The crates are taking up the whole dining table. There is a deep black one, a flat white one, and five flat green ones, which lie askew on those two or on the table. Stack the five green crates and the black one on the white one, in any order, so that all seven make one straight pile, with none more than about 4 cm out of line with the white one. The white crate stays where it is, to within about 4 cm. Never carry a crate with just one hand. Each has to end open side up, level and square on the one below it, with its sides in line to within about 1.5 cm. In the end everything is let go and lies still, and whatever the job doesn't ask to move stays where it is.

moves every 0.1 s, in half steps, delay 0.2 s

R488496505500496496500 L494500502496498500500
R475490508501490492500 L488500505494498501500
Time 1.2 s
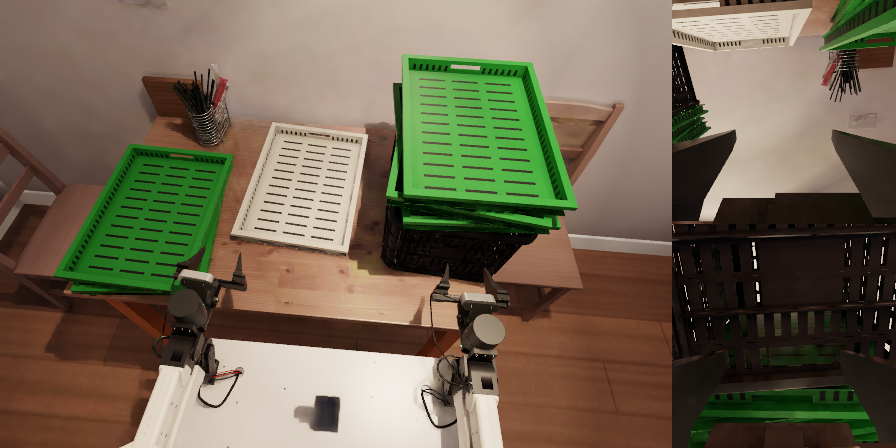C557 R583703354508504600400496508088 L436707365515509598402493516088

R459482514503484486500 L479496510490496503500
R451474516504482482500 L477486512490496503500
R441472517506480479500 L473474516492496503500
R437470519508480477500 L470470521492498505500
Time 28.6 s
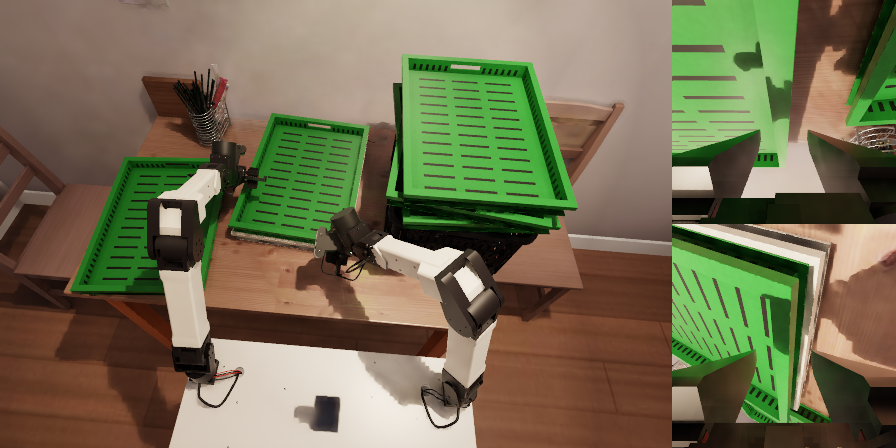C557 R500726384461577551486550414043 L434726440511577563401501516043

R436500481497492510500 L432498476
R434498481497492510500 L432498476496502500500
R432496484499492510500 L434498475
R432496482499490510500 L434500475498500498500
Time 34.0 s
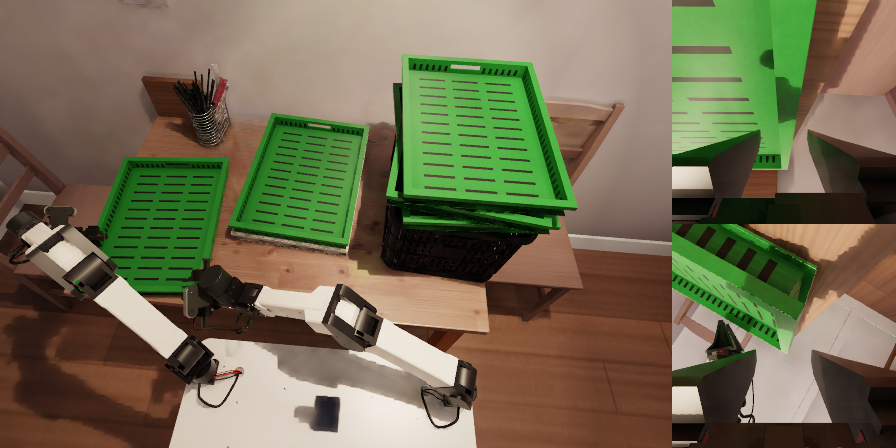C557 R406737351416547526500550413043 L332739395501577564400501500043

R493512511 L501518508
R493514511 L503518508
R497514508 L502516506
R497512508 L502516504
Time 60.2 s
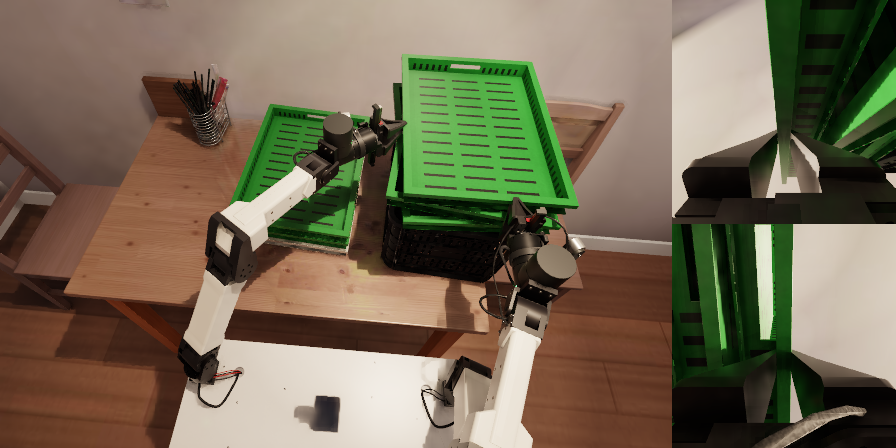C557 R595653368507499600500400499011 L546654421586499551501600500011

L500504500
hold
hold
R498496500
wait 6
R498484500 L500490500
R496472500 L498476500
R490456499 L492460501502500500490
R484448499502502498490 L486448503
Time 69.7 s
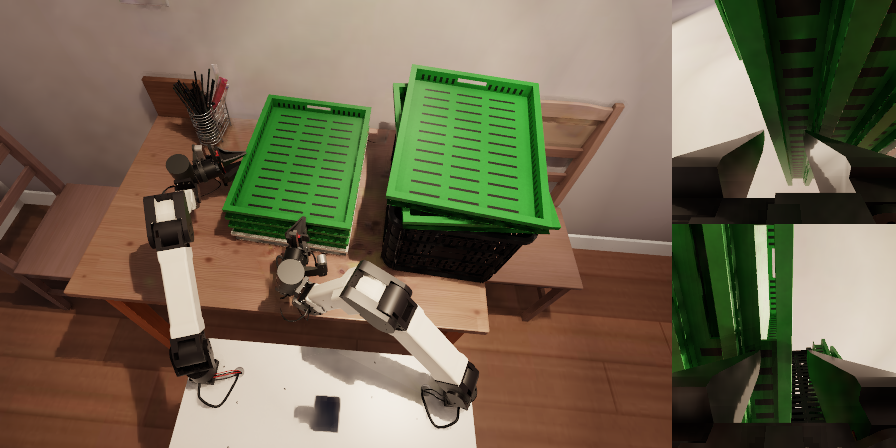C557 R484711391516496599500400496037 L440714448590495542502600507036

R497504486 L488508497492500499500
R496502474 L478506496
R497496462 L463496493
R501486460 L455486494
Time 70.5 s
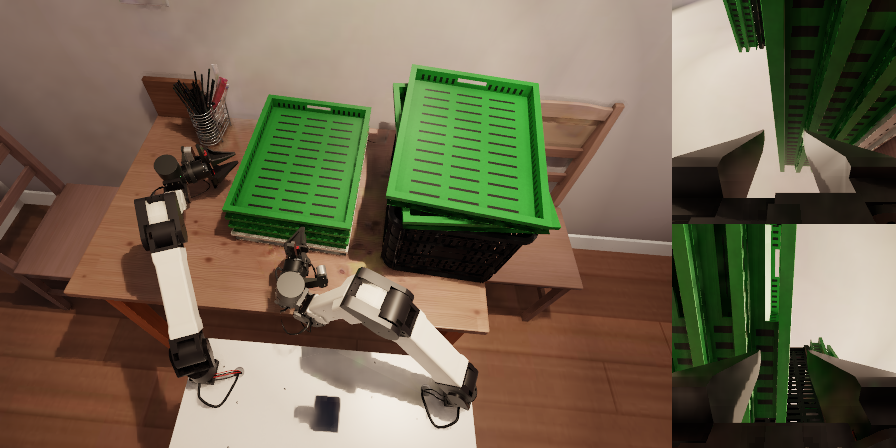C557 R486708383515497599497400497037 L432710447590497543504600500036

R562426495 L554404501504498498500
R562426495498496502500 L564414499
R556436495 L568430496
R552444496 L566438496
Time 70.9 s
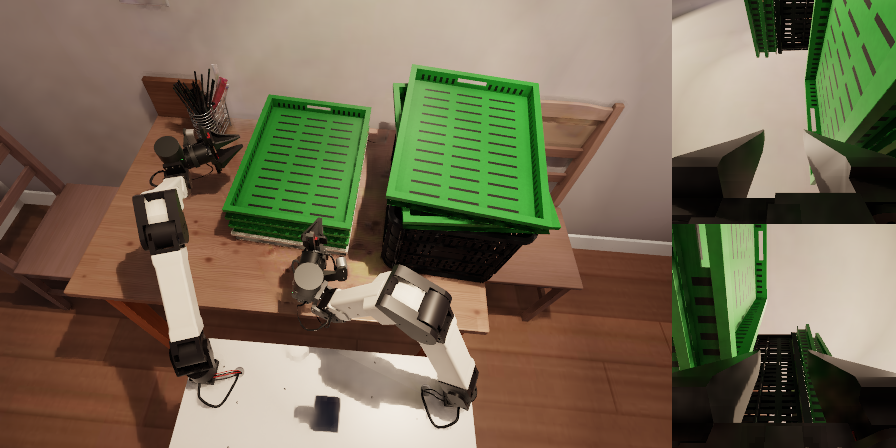C557 R498694382515498599497400499037 L442693447591495542504600502036

R546454494498496500500 L564450497502498500500
R544454492 L562458495
R542456492 L564460493502500500500
R542458492 L566460492
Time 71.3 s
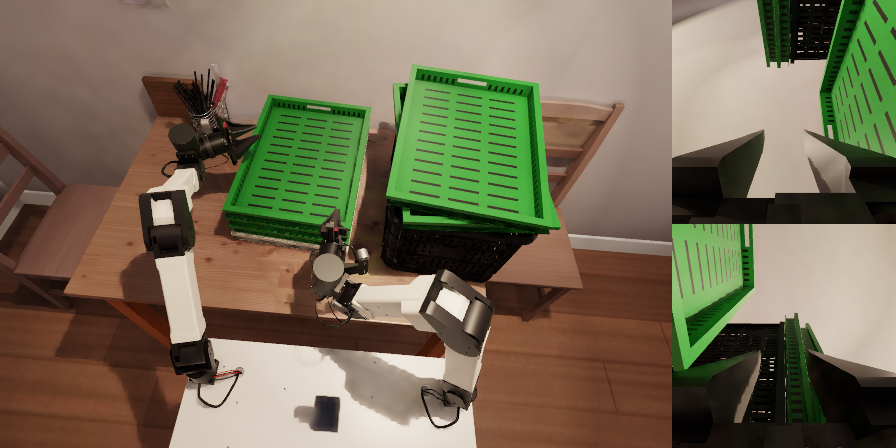C557 R508684380514499599498400499037 L455684445591495542505600501036

R541460490 L567464490
R541460488 L567466490502500502500
R541462488 L567470488
R541464488 L569470488
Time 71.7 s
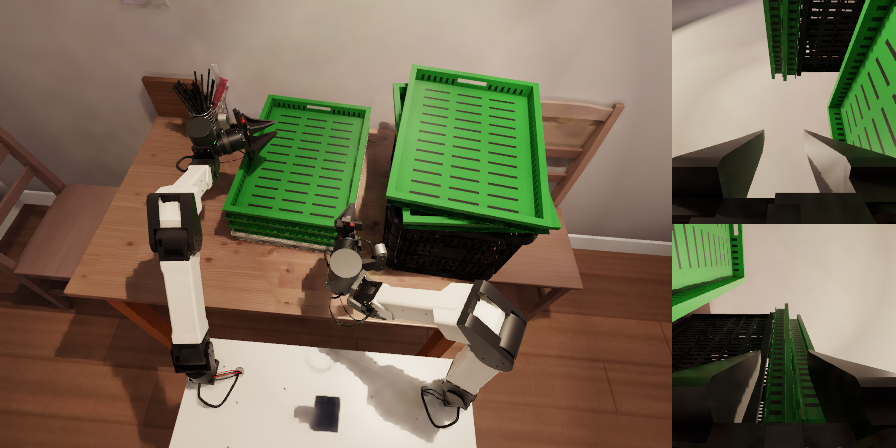C557 R516676378513499599498400500037 L469679443592496540505600500036

R541466486 L569468488
R541468486 L569472488504500500500
R541470486 L569476490
R543472486502500502500 L569474490502498502500
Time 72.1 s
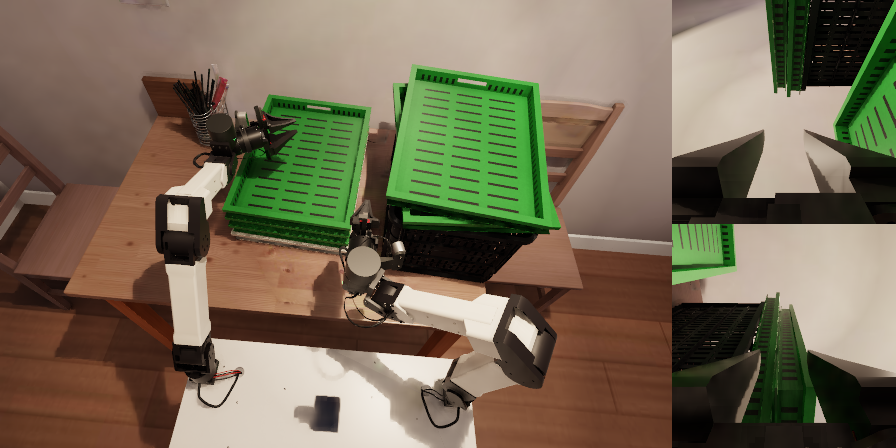C557 R524670376514499599498400499037 L483675440592496539504600500036

R543474484 L571470488
R545474484 L569470486
R545476486500502502500 L569474488504498502500
R547480486 L569474488
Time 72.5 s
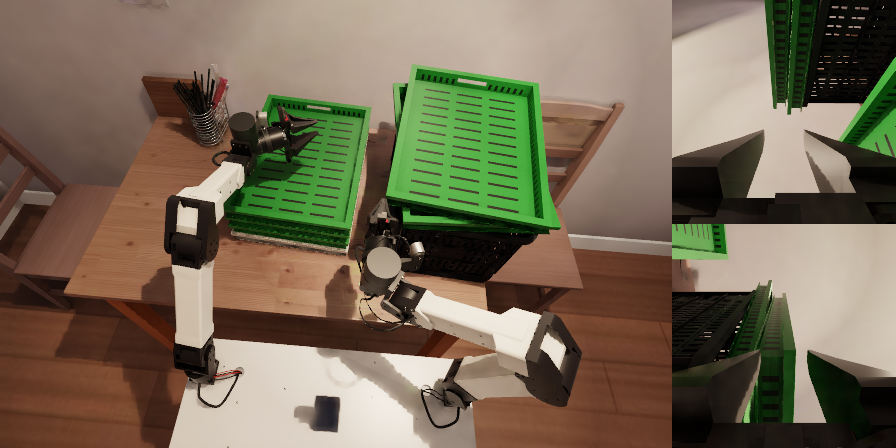C557 R532665373514498599499400498037 L497673437592498538503600498036

R549486488 L569474486
R549486488500502502500 L571480486
R549490488 L571480486504498502500
R549494488500502502500 L569482486
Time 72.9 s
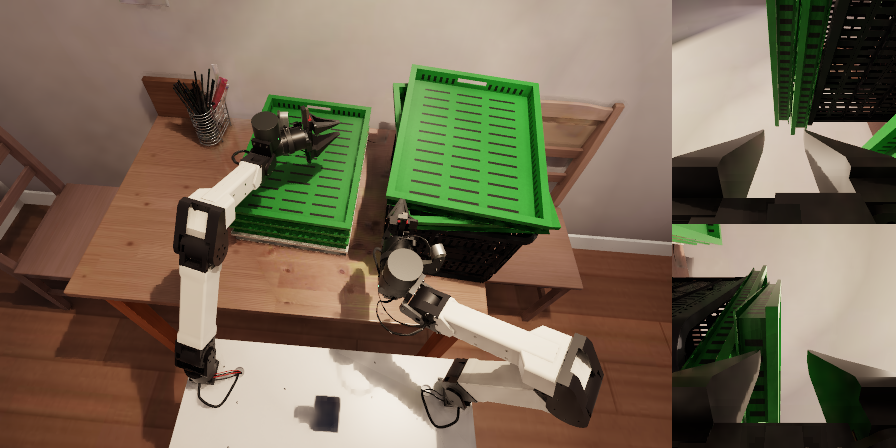C557 R541661370516498599499400498037 L511670434593498537502600499036

R553496489 L569484486
R551498490500502502500 L565484486502498500500
R532498493 L542486492
R526502494500502502500 L532486493
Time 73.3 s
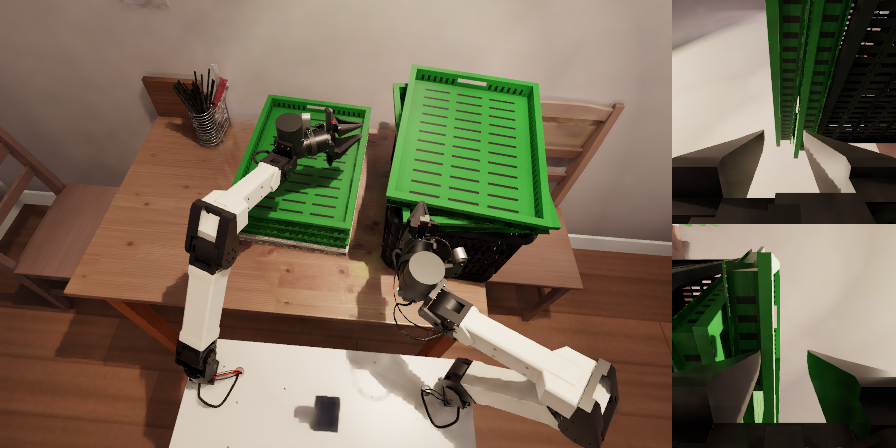C557 R551661368518499598500400499037 L525669430593499537501600498036

R528502494 L530484495
R532502493 L534484493
R526500496 L529486491
R520500496500500504500 L522488494
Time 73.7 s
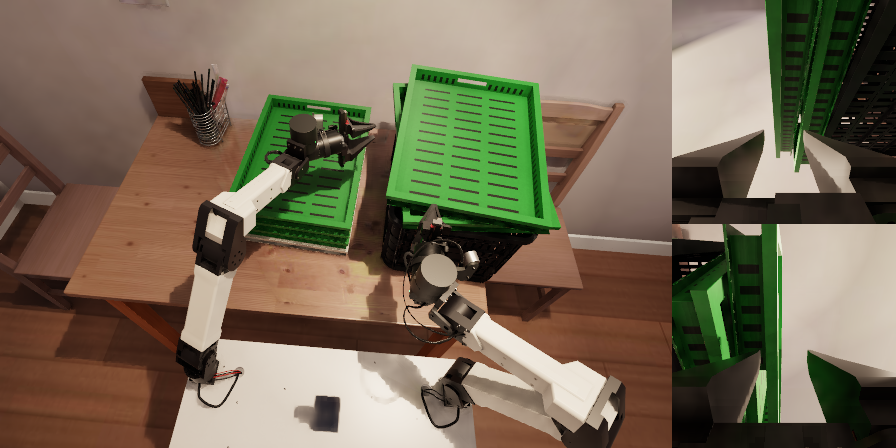C557 R556662367519499598500400499037 L532668428593500537501600498036

R516500497 L514488499504496502500
R514500497 L514486499
R514498495 L512486499
R514498495502500502500 L512488497
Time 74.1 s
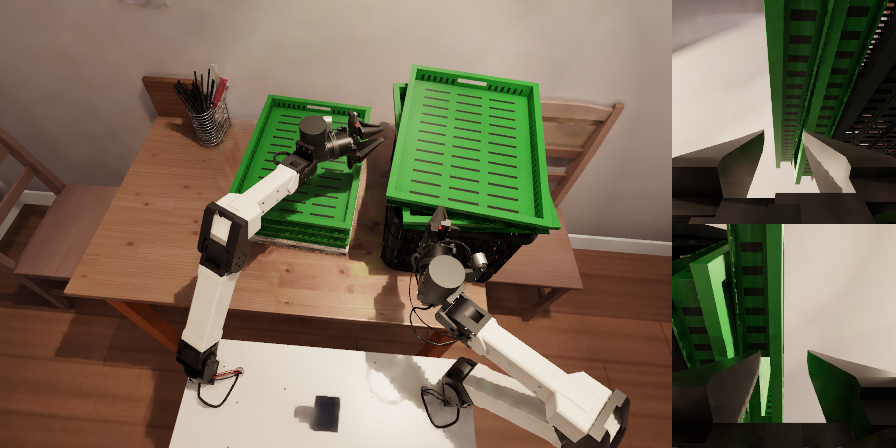C557 R559663367520500598500400500037 L535667427593501537500600498036

R514498497 L514490497
R510498497 L510488499
R506496498 L504488502
R502496498 L498488504
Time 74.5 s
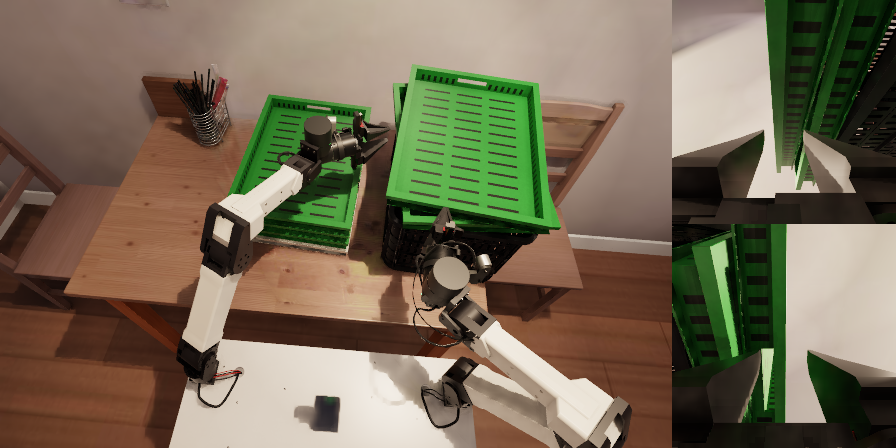C557 R561664367520500598500400500037 L538667426593501537500600498036

R502494498 L496488504
R502494498 L498490504
R502494498 L498490504
R502494498 L498492502
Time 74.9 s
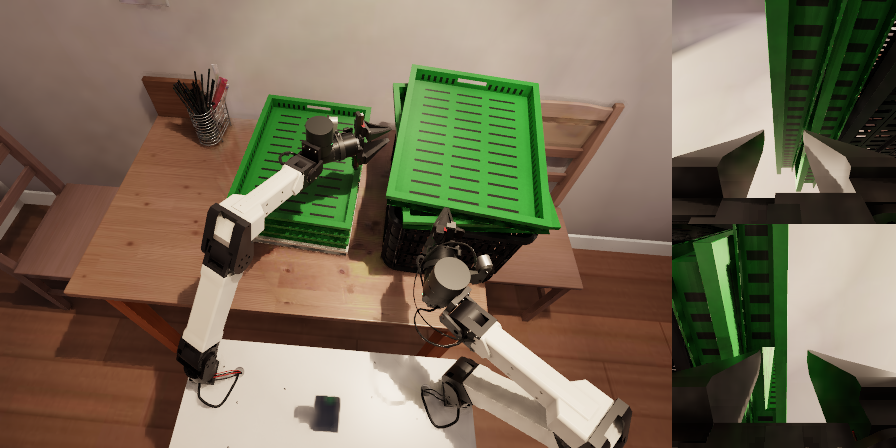C557 R561664366520500598500400500037 L538667426593501537500600498036

R502496498 L498494502
L498494500
L498496500
hold
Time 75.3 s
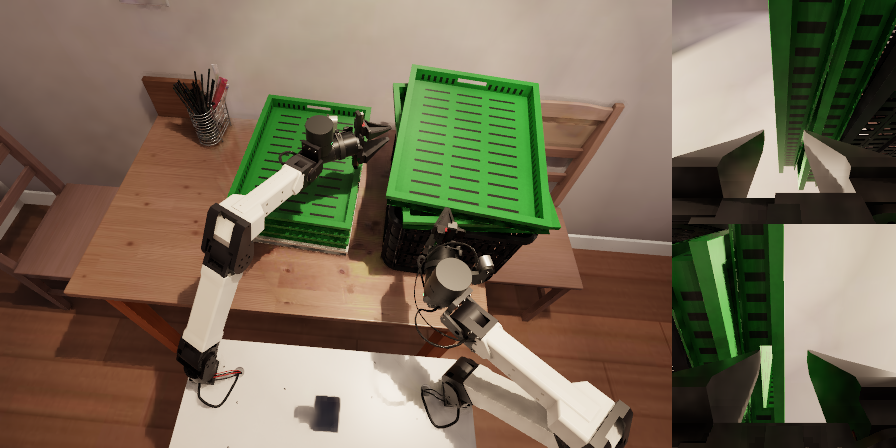C557 R562663366520499598501400499037 L538666426593500538500600499036

hold
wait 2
R501500512 L512500501
R504500522 L522500502
R502498520 L522502500
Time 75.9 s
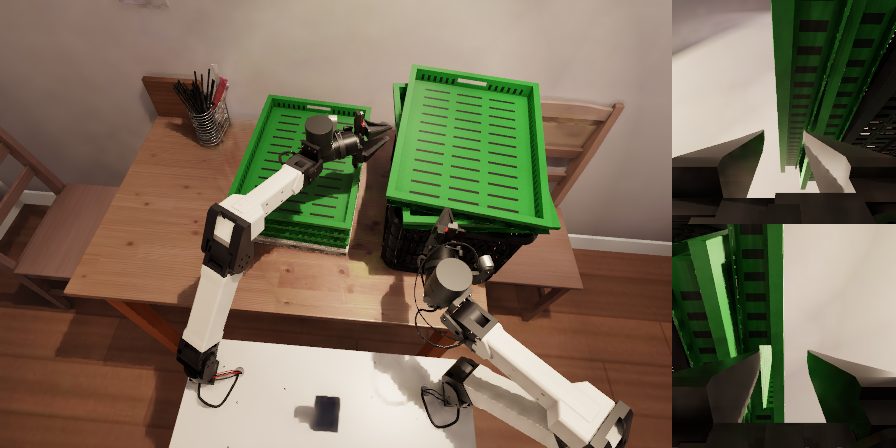C557 R562663367520499598501400499037 L538665427592500538500600500036

R501496516 L522508498
R501496516 L520506500
R501496516 L518506502
R501496512 L514506501
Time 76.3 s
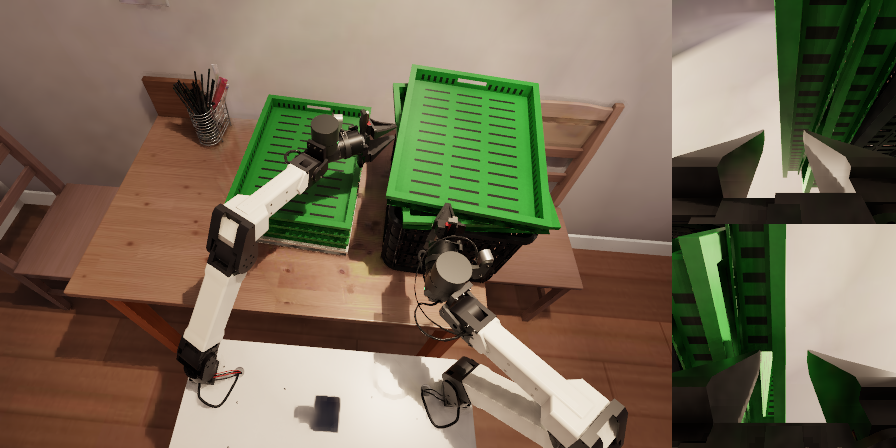C557 R563664370520500598500400500037 L542665427592499538501600501036

R501496512 L514506501
R501496514 L516504501
R501496512 L516506501
R499496508502500502463 L512508499496500500464
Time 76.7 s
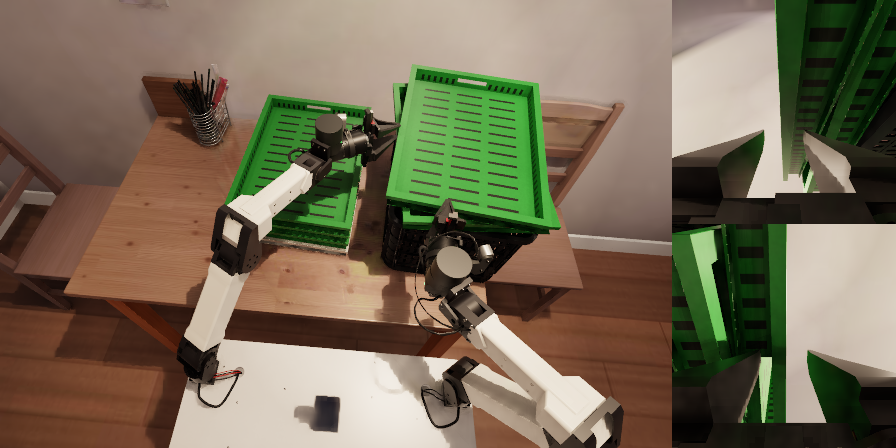C557 R563664373520500598500400500037 L544665427592499538501600501036

R498496504502500502463 L508508499496500500464
R500496502502502502477 L504506500498500500477
R500494500502502502490 L502504500498500500489
R500494500502500502490 L504504500498500500489
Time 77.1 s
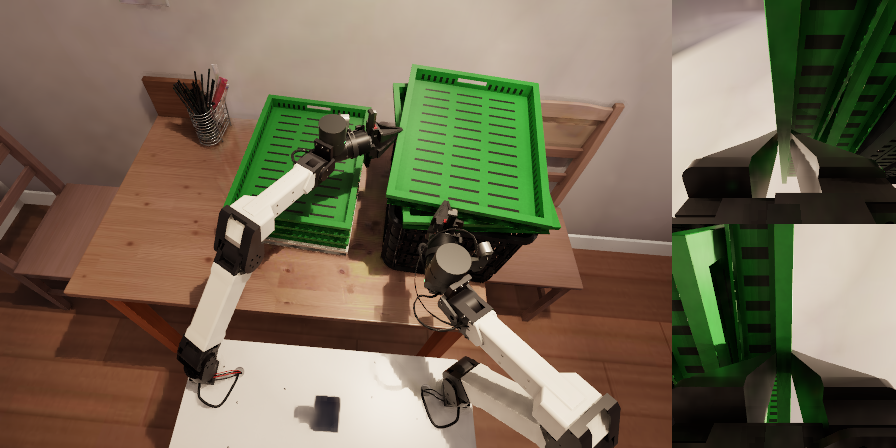C557 R563664374520500598500400500011 L545665427592499539501600500011

R500494500502500502490 L504504500498500500489
R500494500 L502504500
R502496500 L502504502
R500496500
R500496500
R500496500
R500496500
R500496500
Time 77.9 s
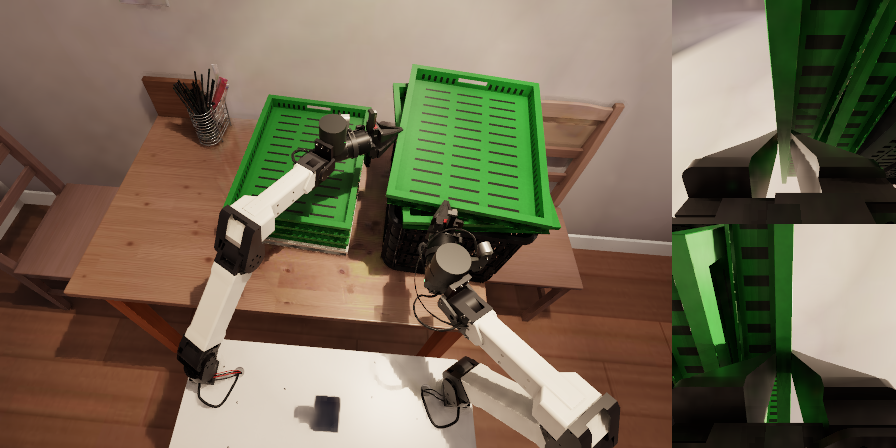C557 R563664374520500598500400500011 L546665427592499539501600500011

R500496500
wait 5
R500484500 L498490500
R500472500 L498476500
R492456501502500498490 L490460501
R486448501 L484450501502500498490
R464456505 L462456505
R447468509 L443468509
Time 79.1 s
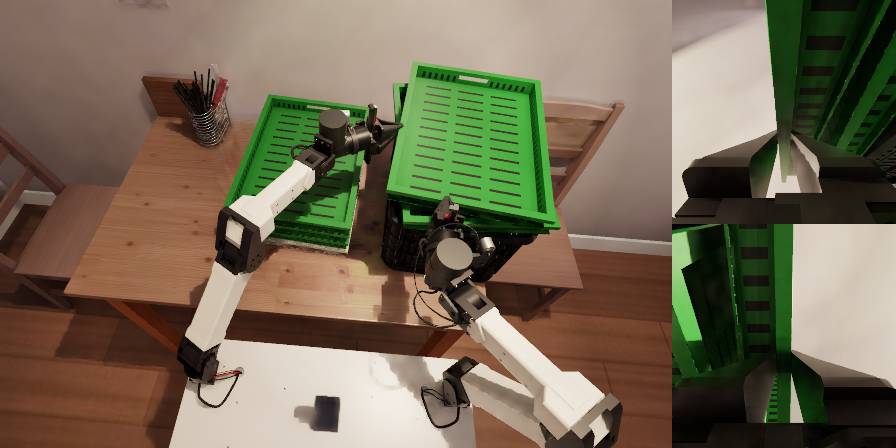C557 R562658374521500598500400500011 L545660428592500539501600498011

R433480514 L427480512
R429486514 L423486513
R427490514 L421488511
R429492514502498500490 L422488509506500499490
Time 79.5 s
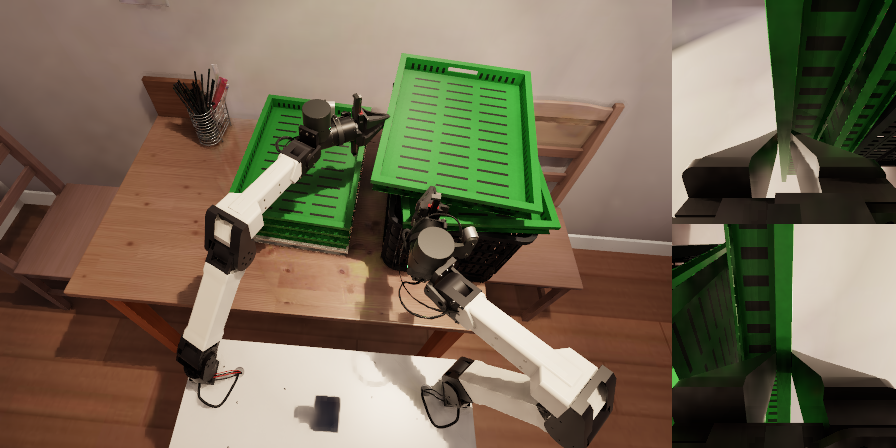C557 R550655377521500598499400500011 L533657430592500539501600498011

R429492514 L422486509
R429492512500498500490 L424486508
R429494512 L424488508
R429494514 L422488509
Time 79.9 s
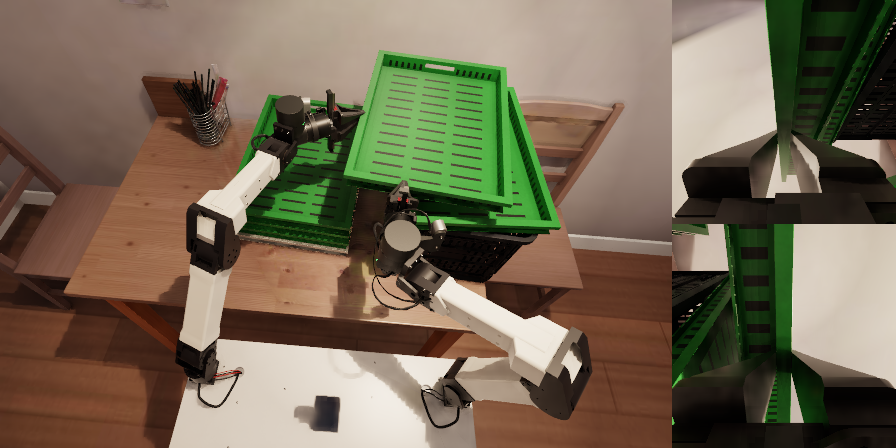C557 R536655380520500598499400500011 L518657433592500540501600497011

R427496514502498500490 L421488511506500499490
R427496514 L422488509506500499490
R429496512 L422488509
R429496514500498500490 L422490509
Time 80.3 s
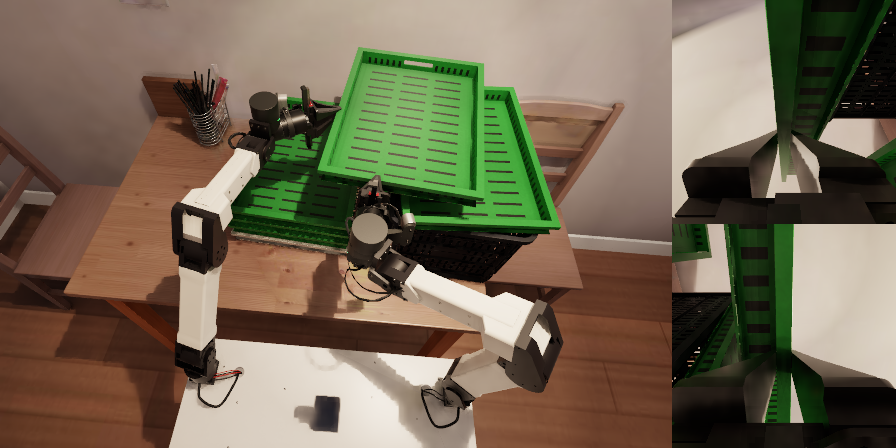C557 R522654383519499598499400500011 L504657436591500541501600498011

R429498514 L422492509
R427500514 L422494509
R427502512500498500490 L422496509506500499490
R427504512 L422496509
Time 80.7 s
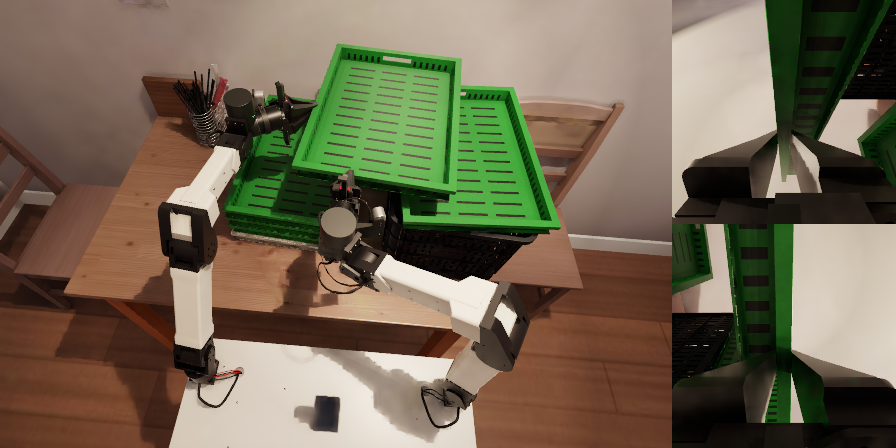C557 R509654386518499598499400499011 L490657439591499542502600498011

R427504512 L422496509
R427506514500498500490 L424498508
R429506514 L427498510
R429504512 L425496510506502501490
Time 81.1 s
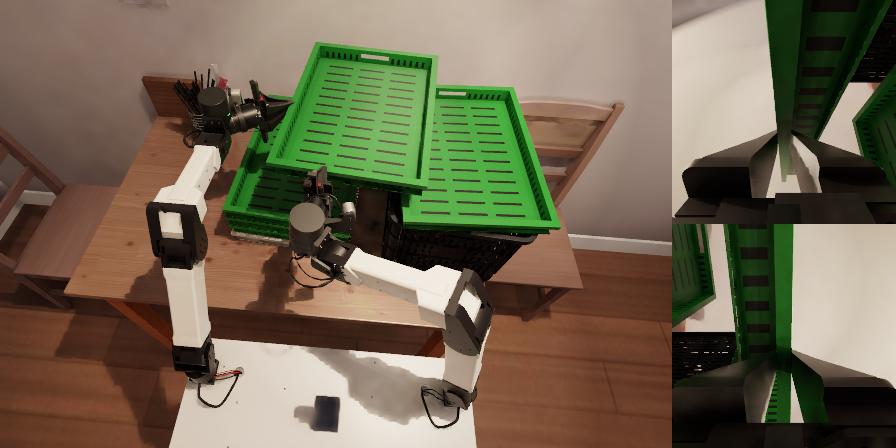C557 R494656389517499598498400499011 L475659442590499543502600497011

R427504512 L424496508506502501490
R425506512498498500490 L422498509
R427508512 L424500508506500501490
R427510512 L424500508506500501490
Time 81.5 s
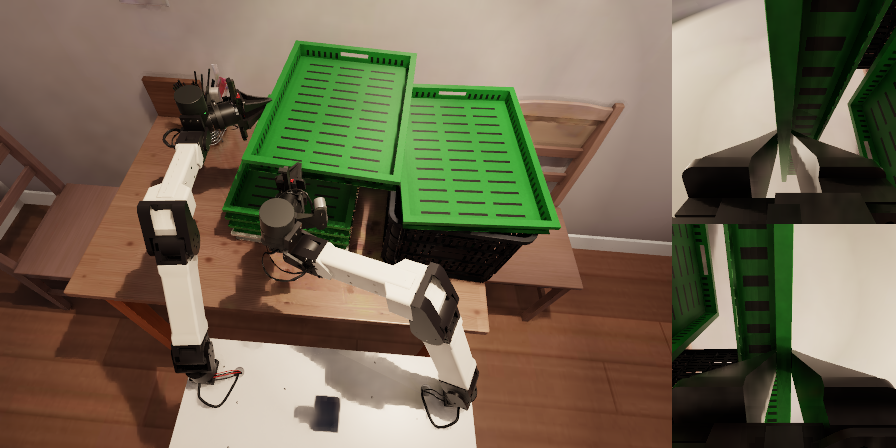C557 R480656392517499599498400499011 L461660445590499543503600497011

R431522512500498500490 L430510508506500503490
R437534511 L434522508506500503490
R452552506 L454542504506502501490
R468568505 L470558501506502501490
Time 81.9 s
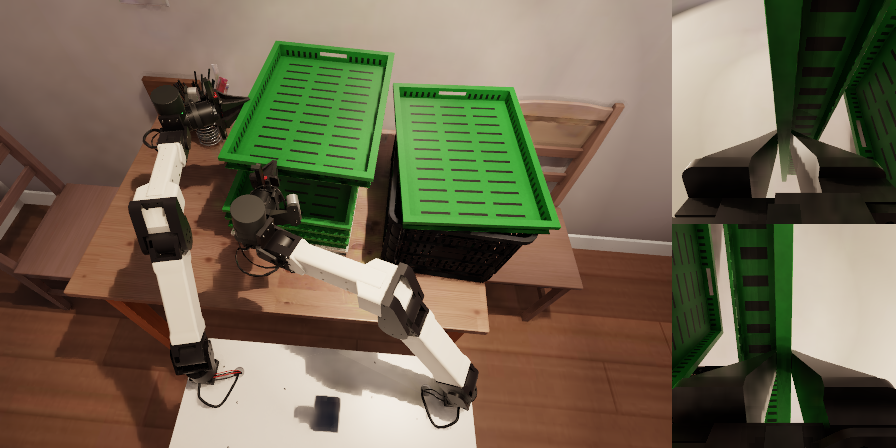C557 R467660395516499599499400499011 L447663448590499544502600497011

R478576502 L482566500506502501490
R482580500 L484568497506502503490
R484580499 L486568497506502503490
R484580499 L486568497506502501490
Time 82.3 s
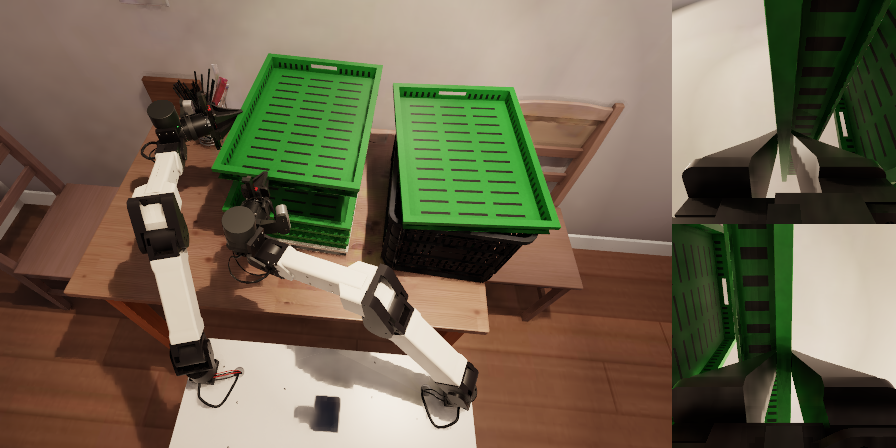C557 R463673396516499599498400499011 L443676449590499544503600497011

R486576501 L488564497506502501490
R488568499 L490554497506502501490
R490550499 L492538497506502503490
R492542499 L494530495506502503490
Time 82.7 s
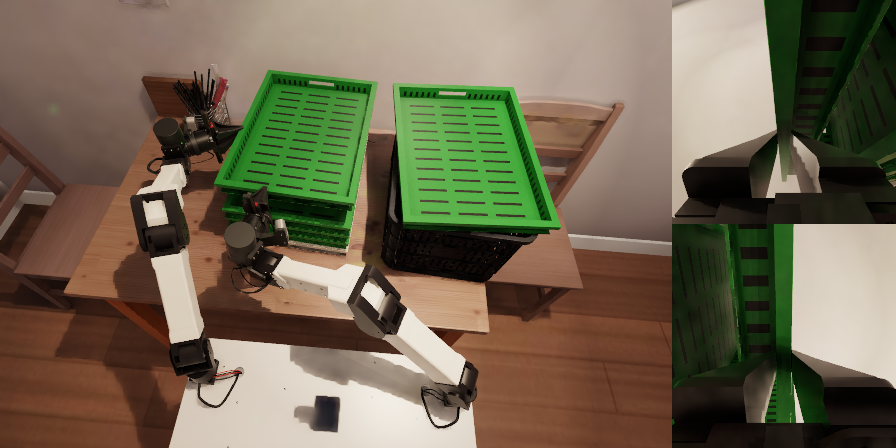C557 R461686397516499599498400499011 L441689449590499544503600497011

R494538499 L494524495506502501490
R496536498 L496524496506502501490
R496530498 L498518496506502501490
R496520498 L498508494506500503490
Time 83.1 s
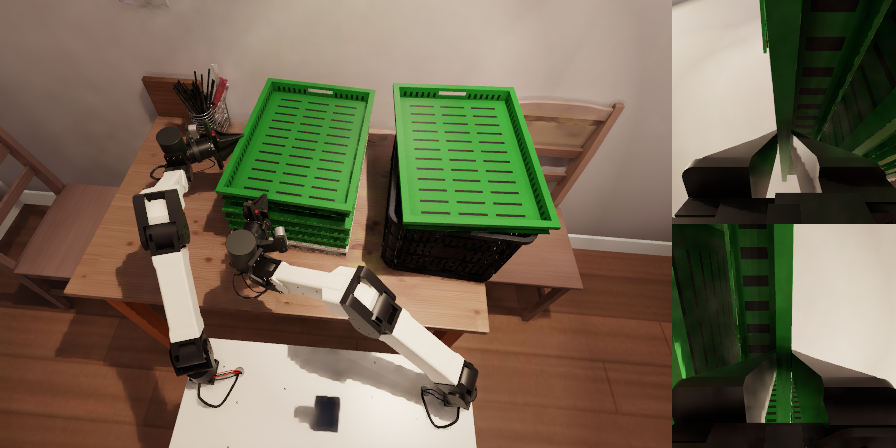C557 R460692397516499599498400499011 L441696449590499544503600497011

R498518498 L496506494506500503490
R498520498 L498508496506500503490
R498522500 L498508496506502501490
R498524500 L498512496506502501490
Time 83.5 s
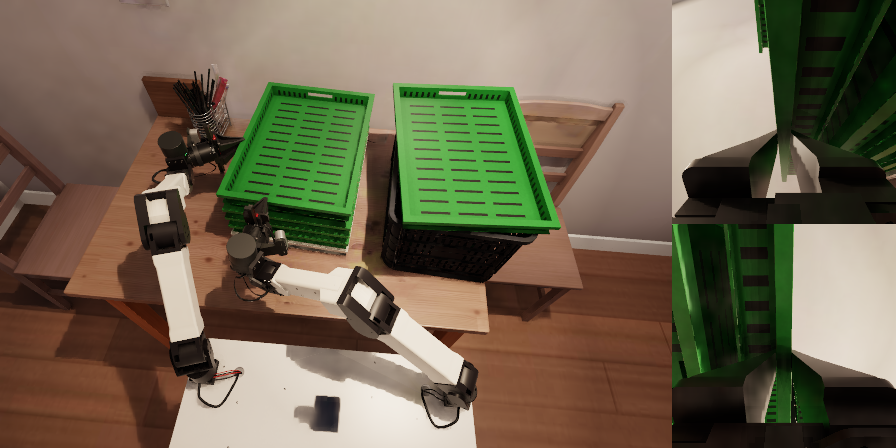C557 R460695396516499599498400499011 L440698449590499544503600497011

R498522500 L498508496506502501490
R498514498 L498500496506500503490
R498510498 L498496496506500503490
R498510498 L498496496506500503490
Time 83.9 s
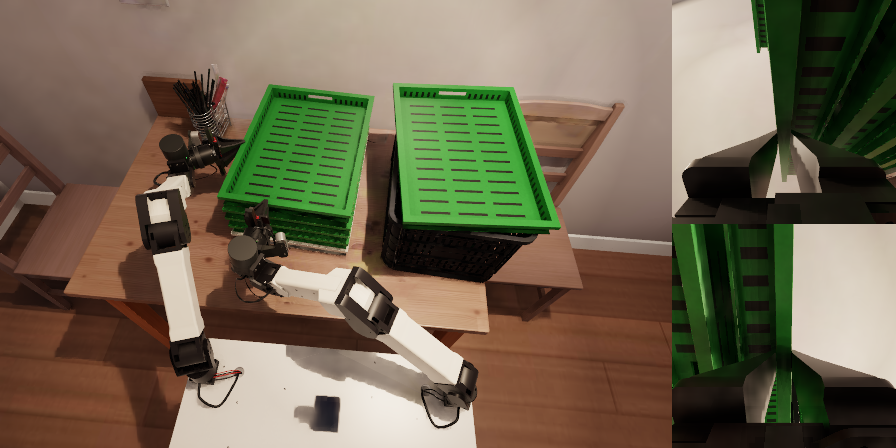C557 R460697397516499599498400499011 L440700449590499544503600497011

R498510500 L498496496506502501490
R498508498 L498496496506500501490
R498508500 L498496496
R498504500 L498496498
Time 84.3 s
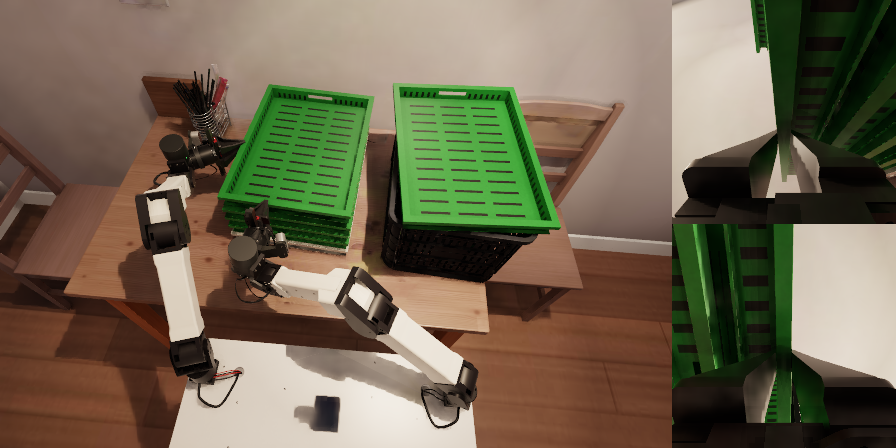C557 R460697396516499599498400499011 L440700449590499544503600498011

L500494498
L500494498
L500496498
L500496498
L500496498
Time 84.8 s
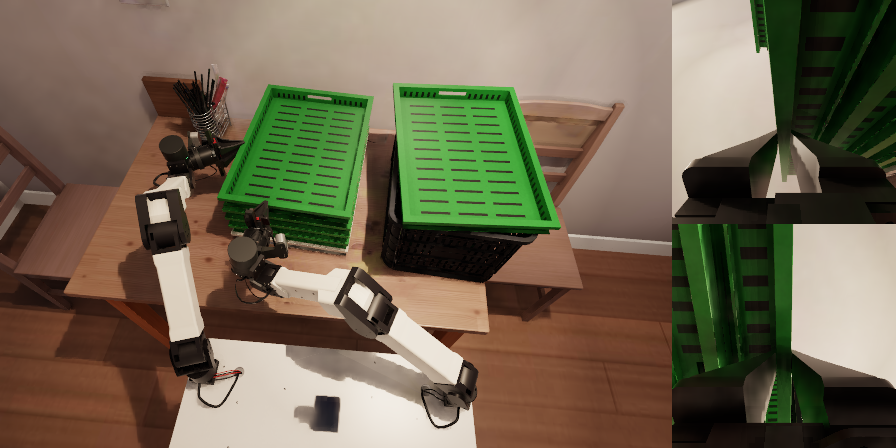C557 R460698396516499599499400499011 L440701449590499544503600498011

L502496498
L502496498
hold
hold
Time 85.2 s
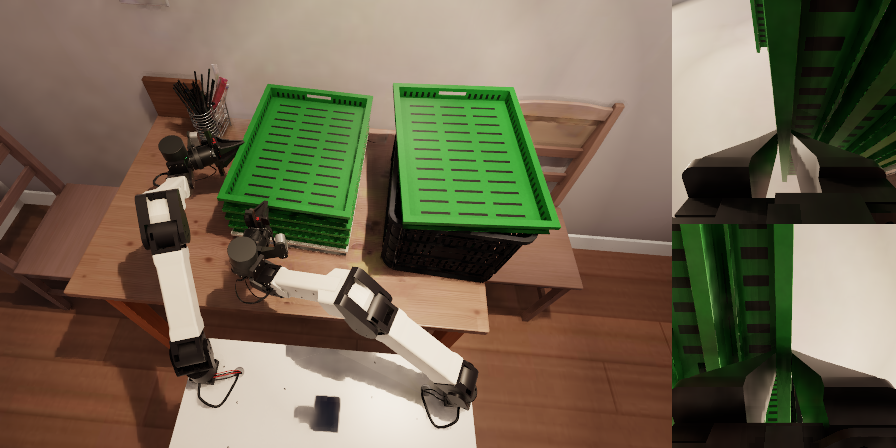C557 R460698396516499599499400499011 L440700449590498544502600499011

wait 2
R502506500500498500490 L502502500502500502490
R502512498502498502490 L504504498
R502514498 L504508498502500504490
R502514498 L502510498
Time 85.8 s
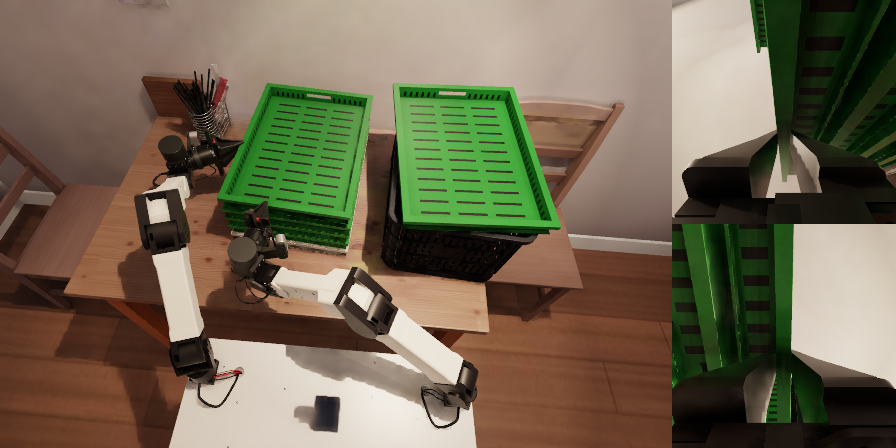C557 R460699396515499599499400499011 L440700449590498544501600501011

R502516500 L500516500
R500516500 L500518500
R500512500502498498527 L500514500500500500526
R500510500500498498527 L500512500498500500526
